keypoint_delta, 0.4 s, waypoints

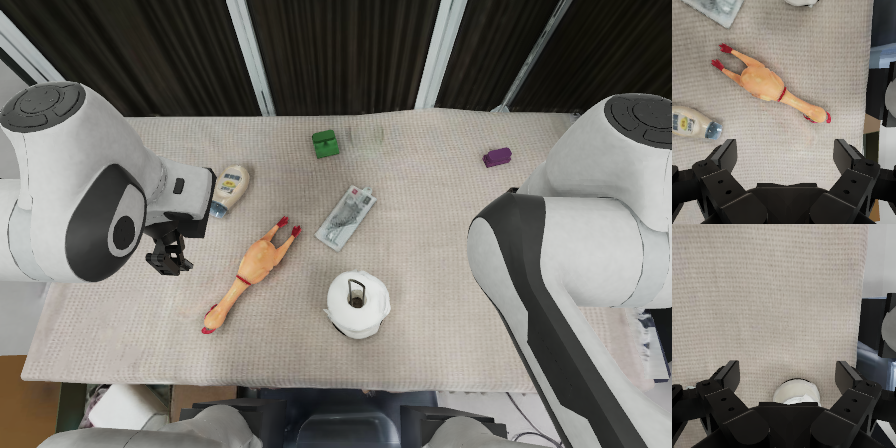R 249 577 195, 1 100 -1, -2 -1 -100, 85. L -256 574 224, 1 100 1, -6 1 -100, 85. Camera 888, -3 92 40, 100 3 0

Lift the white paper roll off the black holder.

R490526499474500489481499508 L521527498516498505522500485
